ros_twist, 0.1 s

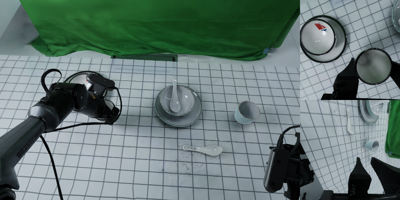R 231 -243 167, 48 11 -87, 87 -13 47, 34. L 357 236 90, 28 -11 -95, -37 -93 0, 74. Camera 85 63 676, 49 4 -87, 8 -100 0

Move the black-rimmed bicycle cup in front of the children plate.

right_twist: {linear: {x: 0.000, y: 0.000, z: 0.000}, angular: {x: 0.00, y: 0.00, z: 0.00}}
right_gripper: {position: 0.034}
left_twist: {linear: {x: -0.037, y: 0.147, z: -0.001}, angular: {x: 0.01, y: 0.03, z: 0.20}}
left_gripper: {position: 0.033}
